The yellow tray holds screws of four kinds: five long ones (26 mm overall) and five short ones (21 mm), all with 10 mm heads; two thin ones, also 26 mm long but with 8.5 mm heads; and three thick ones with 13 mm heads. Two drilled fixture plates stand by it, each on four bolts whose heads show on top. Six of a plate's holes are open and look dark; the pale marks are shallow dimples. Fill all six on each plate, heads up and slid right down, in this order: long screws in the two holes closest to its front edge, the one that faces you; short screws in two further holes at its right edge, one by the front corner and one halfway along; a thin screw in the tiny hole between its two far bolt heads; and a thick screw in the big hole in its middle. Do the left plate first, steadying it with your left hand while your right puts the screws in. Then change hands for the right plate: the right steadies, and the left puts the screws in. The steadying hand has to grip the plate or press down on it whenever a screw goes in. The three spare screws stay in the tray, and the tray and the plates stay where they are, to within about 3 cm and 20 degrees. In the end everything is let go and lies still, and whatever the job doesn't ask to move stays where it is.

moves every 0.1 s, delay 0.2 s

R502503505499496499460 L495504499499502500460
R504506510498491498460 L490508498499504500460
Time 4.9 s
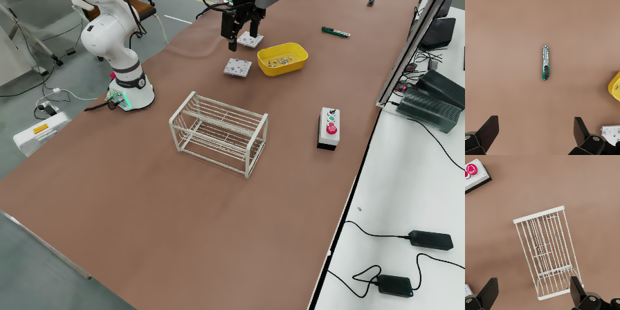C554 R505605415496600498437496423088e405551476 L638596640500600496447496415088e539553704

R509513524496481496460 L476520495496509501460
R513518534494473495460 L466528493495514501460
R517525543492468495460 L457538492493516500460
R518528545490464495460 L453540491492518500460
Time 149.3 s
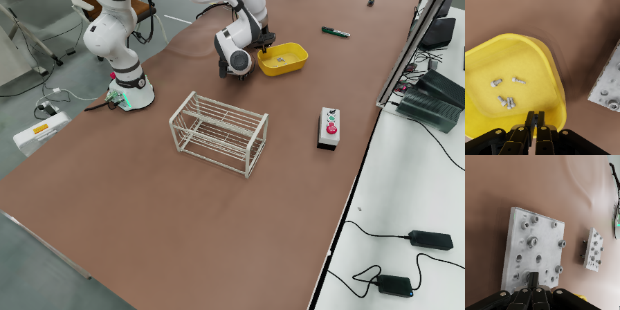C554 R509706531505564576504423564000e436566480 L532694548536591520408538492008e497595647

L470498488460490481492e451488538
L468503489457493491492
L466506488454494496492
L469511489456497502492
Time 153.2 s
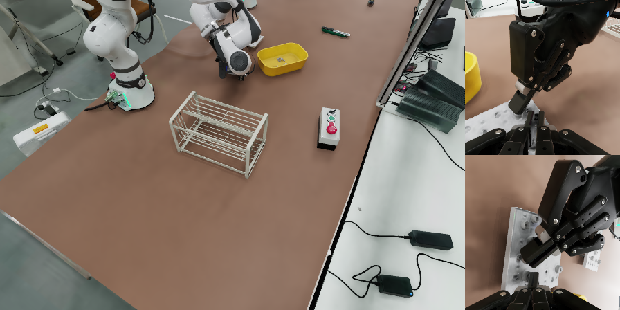C554 R509706531505564577504423564000e437566480 L502706528556554437425501434008e452620670

R496507497
R496507497
R496507497
R496507498
R496507497
R496507497
R496507498
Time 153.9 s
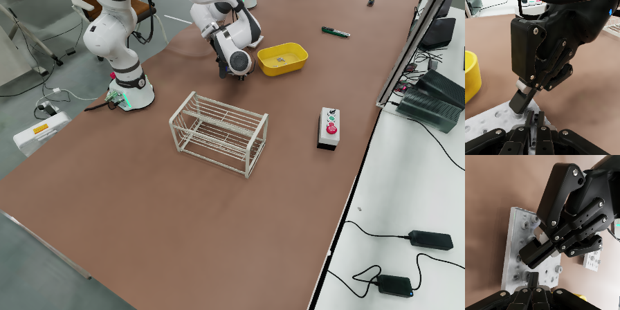C554 R509706531505564577504423564000e437566480 L502706527555554436424500435008e452620670

R496507498
R496507497
R496507497
R496507498
R496507498 L500500500500500500514
R496507498 L500501500500500500506
R496507498 L500501500500500500505
R496507498 L500500500
R496507498 L499493502
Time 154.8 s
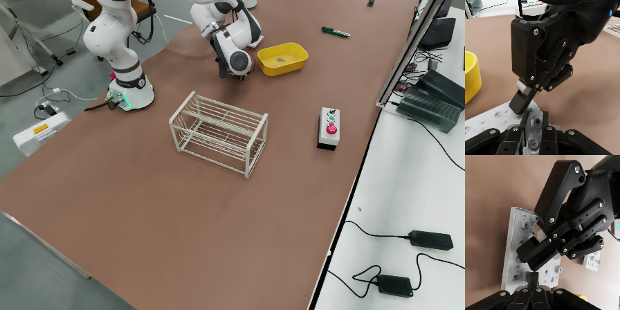C554 R509706531505564577504423564000e437566480 L502706527556554436424501434013e452620670

R496507498 L499487505501500501500
R496507498 L508479511508497506500
R496507498 L518476515514494511500
R498504499 L531479514521490519500
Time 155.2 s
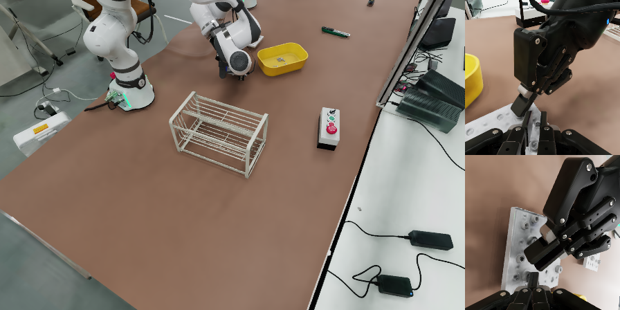C554 R509706531505564577504423564000e437566480 L503702530555557439426500433013e457611669

R500501500 L538487514525488524500
L540497514526487528500
L539499511524487529500
L538505512521488531500
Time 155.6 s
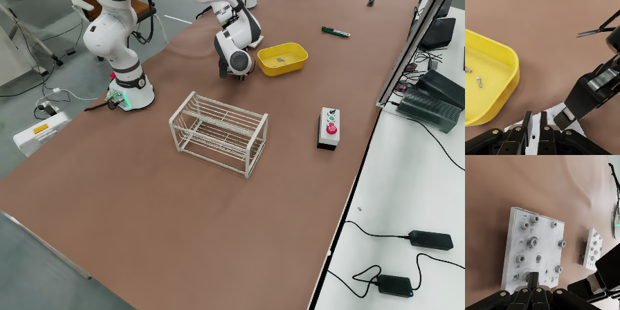C554 R509706531505564576504423564000e437566480 L519694537539588473440502420013e481586661

L537505511518488533500
L540505510513488536500
L541507508510488537500
L537512506507489535500
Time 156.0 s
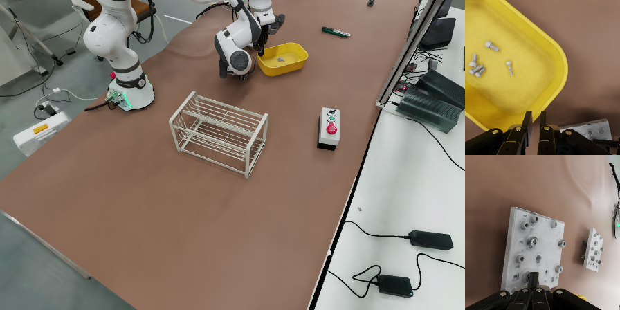C554 R509706531505564576504423564000e437566480 L537696544494600503457500410013e511585650

L534513506506490533500
L524514502503494523500
L519516501502497515500
L504511498501499505500
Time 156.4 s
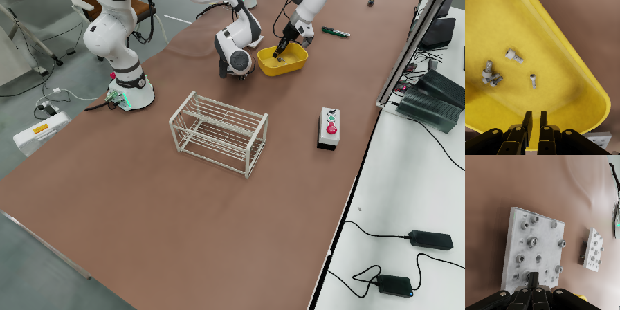C554 R509706531505564576504423564000e437566480 L553703549449586506474492404013e534597644

L500505498
L499498498
L500498500
L502499501
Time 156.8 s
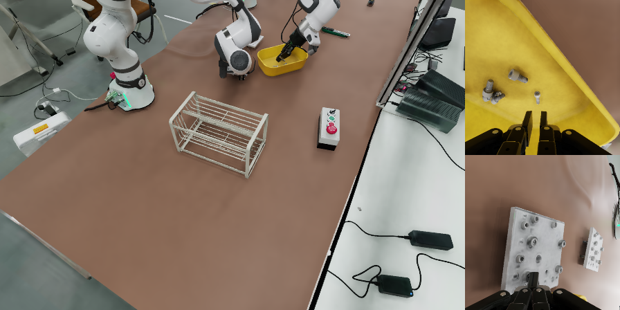C554 R509706531505564576504423564000e437566480 L554707548445583507475491404013e541605642

L502499501
L501498500
hold
hold
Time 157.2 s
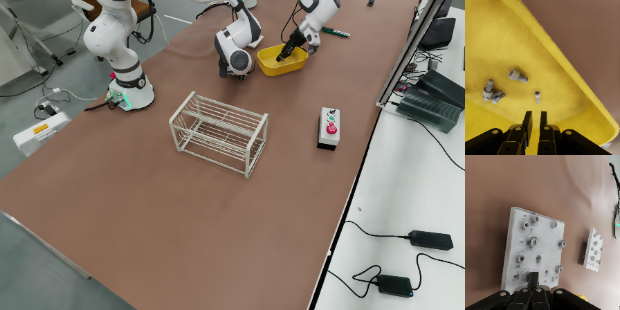C554 R509706531505564576504423564000e437566480 L554707548445584507475491404013e541605642

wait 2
L500506500499499497500
L500513500499499495500
L499515500499499495500
L499513499499499497500
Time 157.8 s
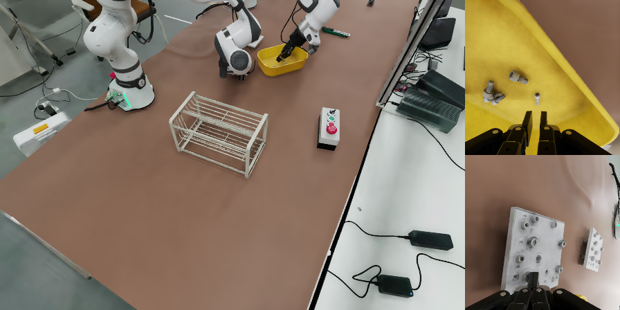C554 R509706531505564576504423564000e437566480 L555709548448586505475491403014e540604642

L502510499
L501509500
L500508498
L500507497
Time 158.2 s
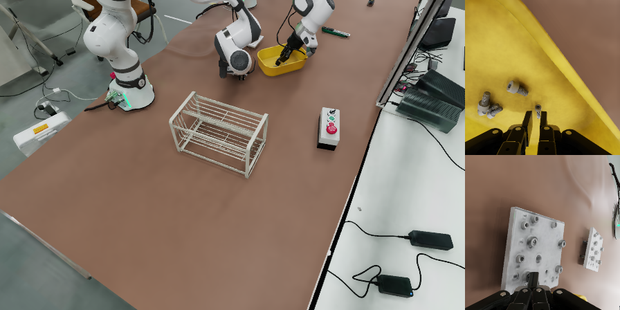C554 R509706531505564576504423564000e437566480 L554714548451587505476492403014e538604642

L500504497
L500502498
hold
hold
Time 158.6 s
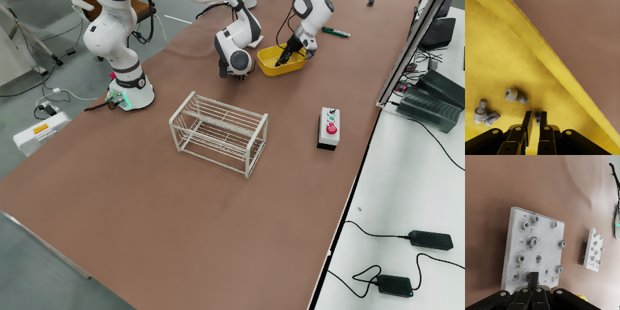C554 R509706531505564576504423564000e437566480 L554715548451587505476492403014e538605641

hold
hold
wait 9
L500501500500500500486
L500501500500500500486
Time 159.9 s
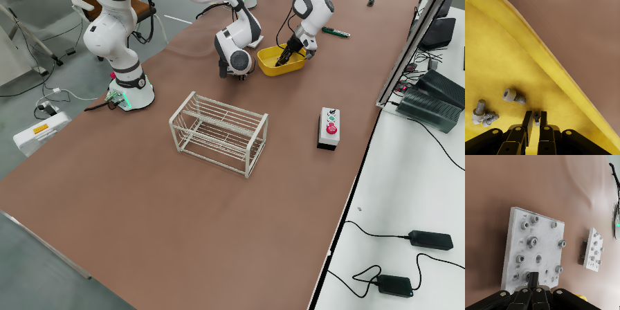C554 R509706531505564576504423564000e437566480 L554716547451587504476491403014e538605641

L500500500500500500490
L500500500500500499493
L499493500500501500493
L498486500500501500493
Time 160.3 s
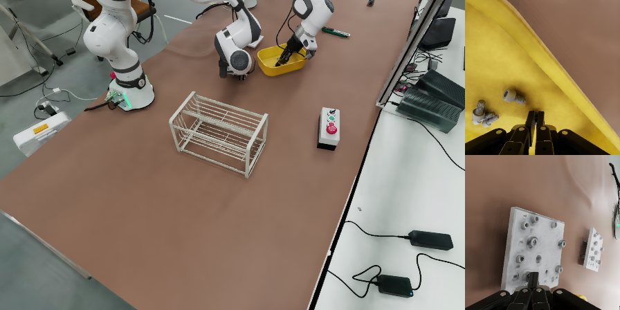C554 R509706531505564576504423564000e437566480 L554716547451587504476491403007e538605642

L492473499492512502493
L486466498484522505493
L479470498477529507493
L480479498473533508493
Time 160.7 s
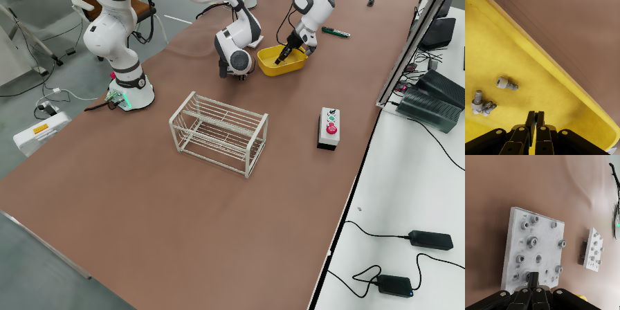C554 R509706531505564576504423564000e437566480 L551706546449586502460478411007e538601643

L480487496471533507493
L479487495470532506493
L479489495469531505493
L479491497468531504493
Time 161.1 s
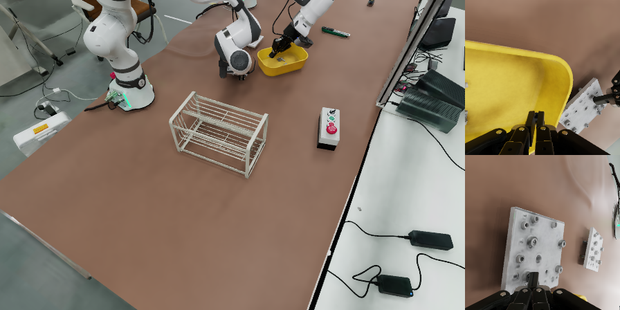C554 R509706531505564576504423564000e437566480 L542698543439579495429443459007e539594647

L480494496467530503493
L480494495467529503493e513495508
L480495495466528502493e514496507
L481497496466528502493
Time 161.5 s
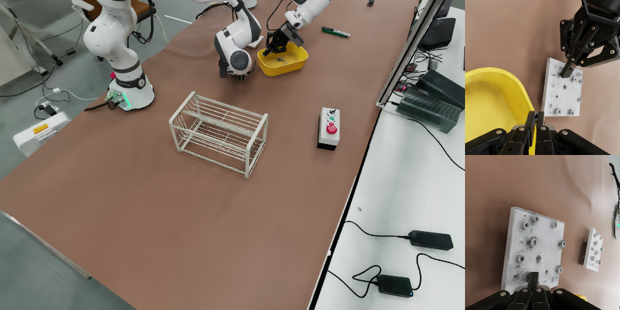C554 R509706531505564576504423564000e437566480 L533695541431572488428436526007e542591649

L479500497465526501493
L477501494464525500493
L480505495466522499493
L482507496469520499493
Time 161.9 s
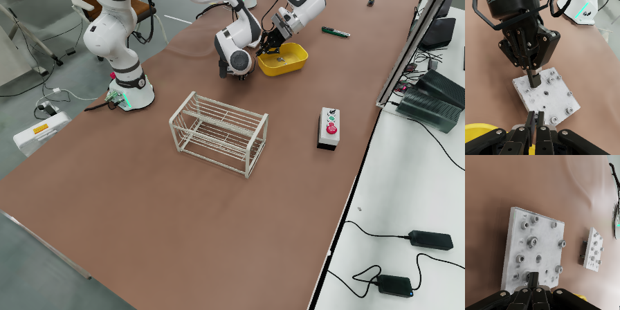C554 R509706531505564576504423564000e437566480 L524694538424563481451465580007e546591651

L485512496477514500493
L487517497484509500493
L493513498492504500493
L498507498
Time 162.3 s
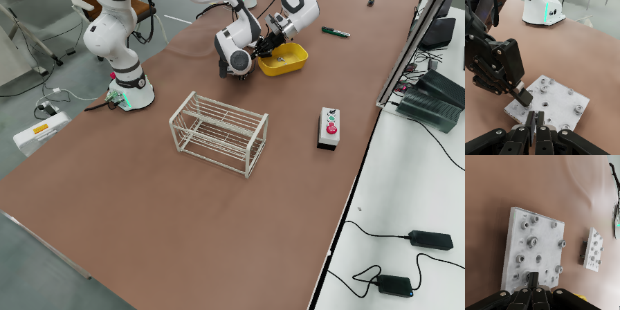C554 R509706531505564576504423564000e437566480 L518699537420556478472498596007e548594650

hold
hold
L498500501
hold
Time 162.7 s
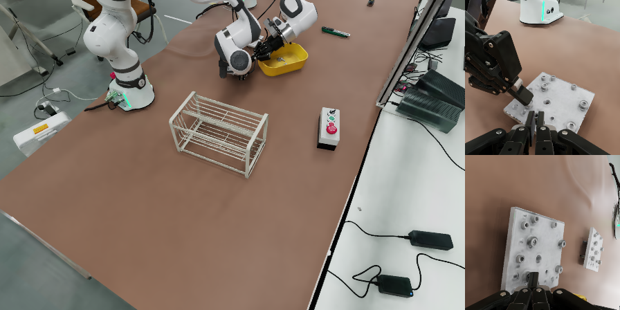C554 R509706531505564576504423564000e437566480 L518701537420556477472499596007e549596649

hold
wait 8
R498502499 L496501503
R498503499 L492503505
R497504498 L489504506
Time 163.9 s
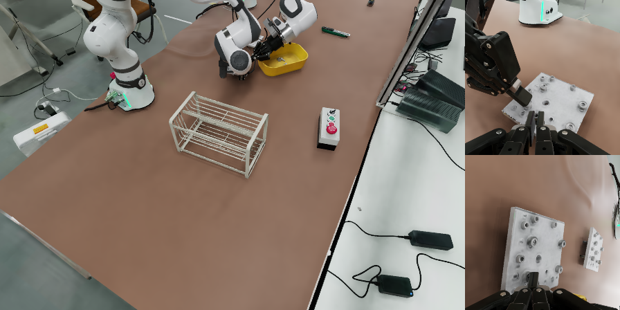C554 R509706531505564576504423564000e437566480 L517701537420555477472499596007e549595649

R497505498 L488504506
R496506498 L491504505
R496507497 L494504503
R496507497 L498504501
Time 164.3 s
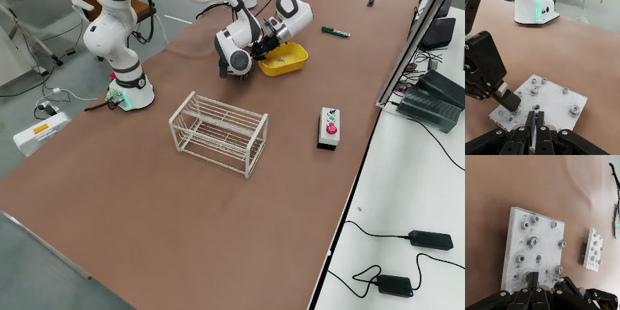C554 R509706531505564577504423564000e437566480 L512703540420556478473499596007e548594650

R496507497 L499505501
R496507497 L501503500
R496507497 L503502499
R496507497 L501502499
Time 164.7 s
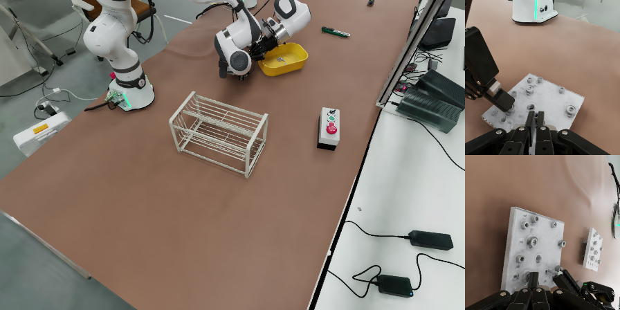C554 R509706531505564577504423564000e437566480 L511704541420556478472499596007e548593650

R496507497 L497502499
R496507497 L498502498
R496507497 L502502497
R496507497 L502502498
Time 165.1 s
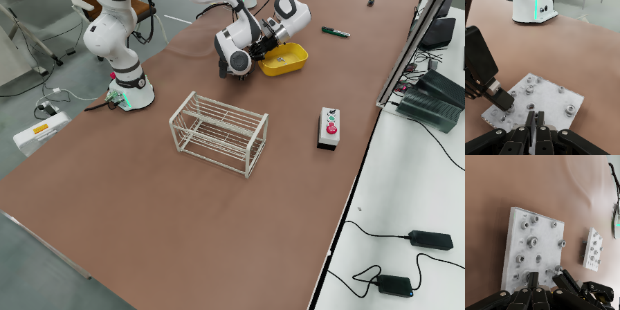C554 R509706531505564577504423564000e437566480 L511704541420555478473499596007e548594650

R496507497 L498502499
R496507497 L499502499
R496507497 L502503498
R496507497 L502503498
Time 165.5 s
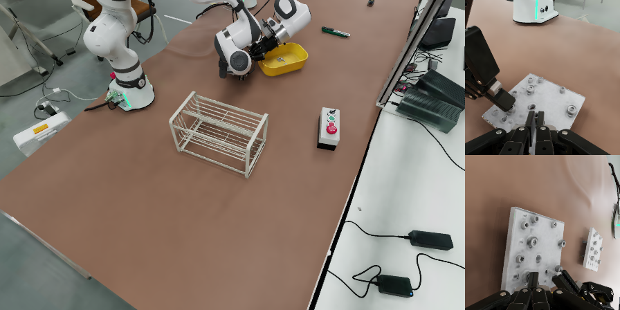C554 R509706531505564577504423564000e437566480 L511704541420555477472499596007e548594650

R496507497 L498503499
R496507497 L499503499
R496507497 L502503498
R496507497 L502503499
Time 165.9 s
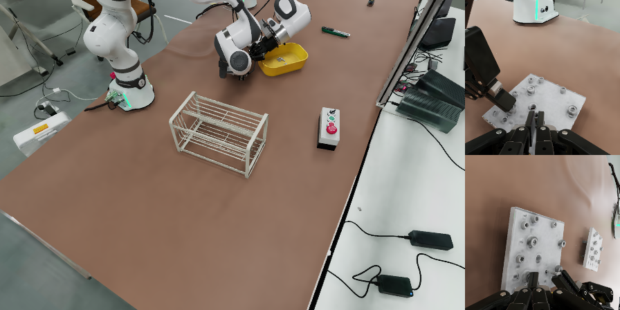C554 R509706531505564577504423564000e437566480 L511704541420555477472499596007e548594650

R496507497 L499503499
R496507497 L500503499
R496507497 L502504498
R496507497 L502504499
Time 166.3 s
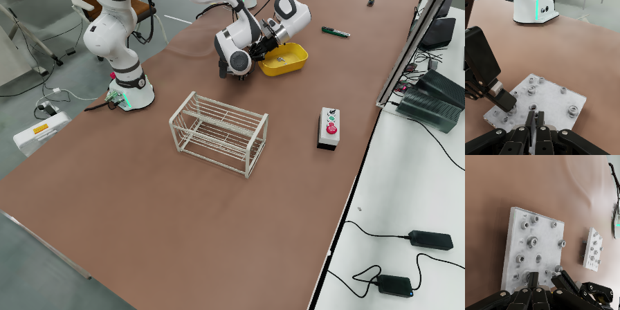C554 R509706531505564577504423564000e437566480 L511704540420555477472499596007e548594650

R496507497 L501505500
R496507497 L500505501
R496507497 L500505501
R496507497 L500505501
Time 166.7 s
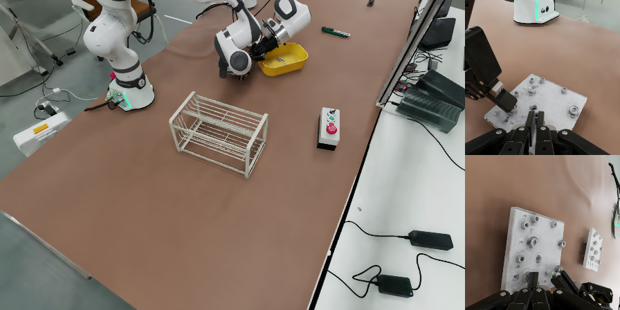C554 R509706531505564577504423564000e437566480 L511704540420555477472499596007e548594650

R496507497 L500505501
R496507497 L500505501
R496507497 L500505501
R496507497 L500505501
R496507497 L500505501
R496507497 L500505501
R496507497 L500505501
R496507497 L500505501
R496507497 L500505501
R496507497 L500505501
R496507497 L501500501
R496507498 L502496501
R496507498 L501498502
R496507498 L499501502
R496507498 L500503501
R496507498 L504501498
R496507498 L501501499
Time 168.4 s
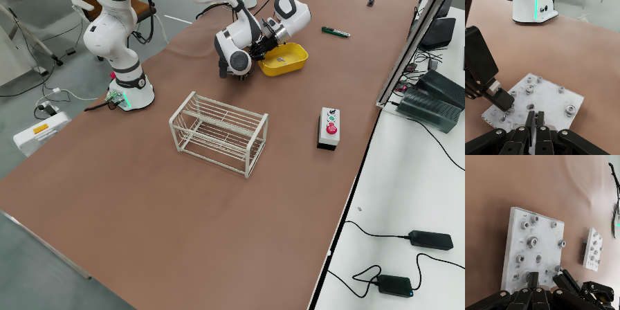C554 R509706531505564577504423564000e437566480 L511704541420555477472499596007e548593650

R496507498 L497501500
R496507498 L498501499
R496507498 L503501498
R496507498 L502501498
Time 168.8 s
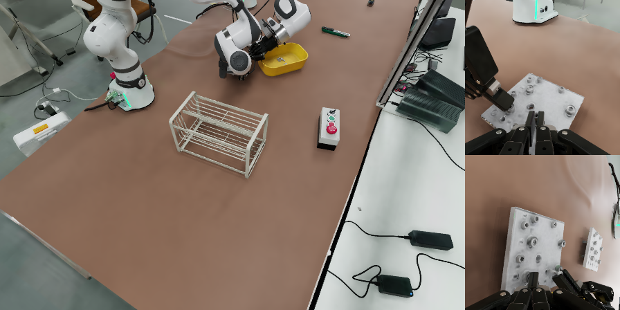C554 R509706531505564577504423564000e437566480 L511704541420555477472499596007e548593650

R496507498 L498502500
R496507498 L499502499
R496507498 L503502498
R496507498 L502502498
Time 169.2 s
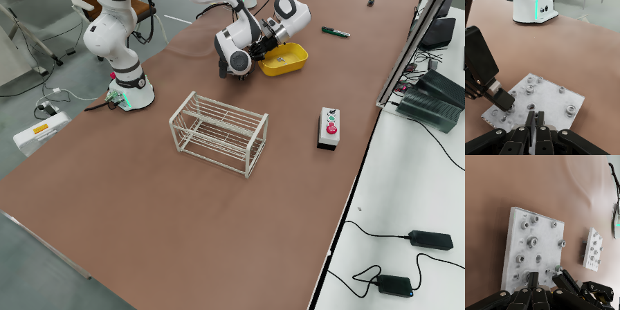C554 R509706531505564577504423564000e437566480 L511704541420555477472499596007e548594650

R496507498 L498502499
R496507498 L499502499
R496507498 L503502498
R496507498 L502503498
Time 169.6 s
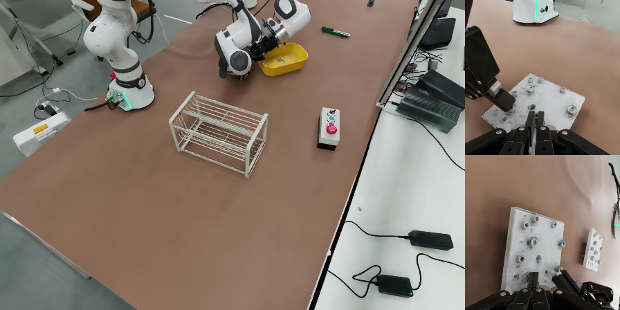C554 R509706531505564577504423564000e437566480 L511704541420555477472499596007e548594650

R496507498 L498503499
R496507498 L499503499
R496507498 L503503498
R496507498 L502503499
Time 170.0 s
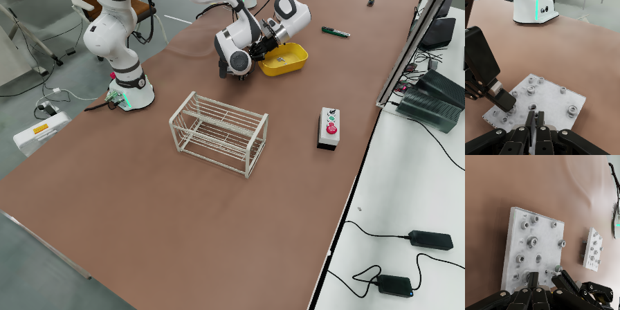C554 R509706531505564577504423564000e437566480 L511704541420555477472499596007e548594650

R496507498 L498503500
R496507498 L500503499
R496507498 L503504498
R496507498 L502504499
